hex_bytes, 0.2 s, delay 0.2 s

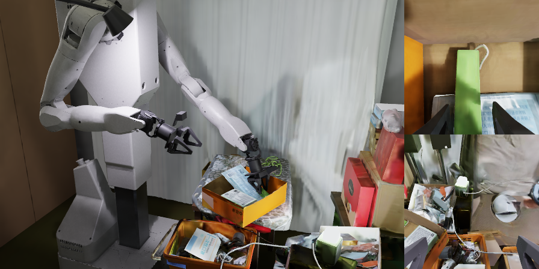R -29 517 1277, 87 36 -35, -36 -2 -93, 89. L 273 821 1515, 28 91 -31, -74 0 -68, 43. Base. Camera 875, 0 34 94, 100 0 0

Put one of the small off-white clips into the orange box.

8008008008008008000308337B66528089857EB83C800800800
